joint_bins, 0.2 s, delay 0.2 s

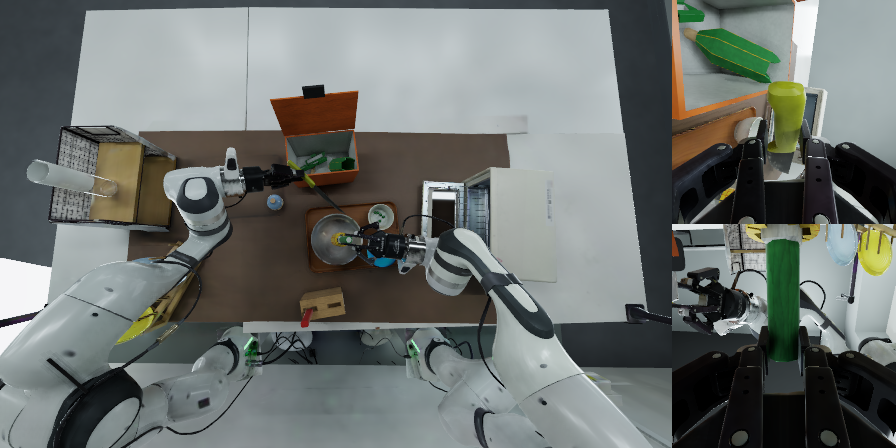R joints 39 -4 -23 -143 108 109 38, 448 -53 231, 14 99 -4, -99 14 2, 24. L joints 6 18 -27 -108 -80 126 26, 650 99 224, 20 -93 -33, 11 -31 94, 30. Camera 435 -17 874, 9 0 -100, 0 -100 0

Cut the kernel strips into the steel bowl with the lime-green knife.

128 127 128 127 128 128 127 0 126 123 126 122 127 131 125 1
